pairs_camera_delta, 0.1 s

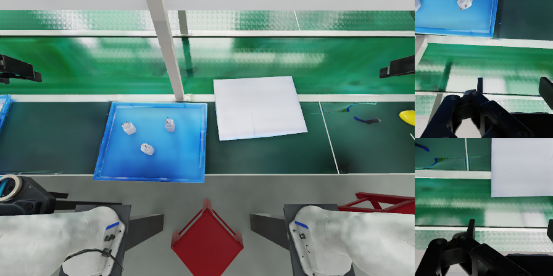R 431 -145 395, -1 -12 99, -100 2 -1, 88. L -428 -138 407, -1 -9 100, -100 5 0, 72. Camera 713, 0 -36 -93

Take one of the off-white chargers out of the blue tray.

L: position x=+37 y=+13 z=+66 rotation rx=-8.1 ry=-1.4 rz=-9.2 grip=+1
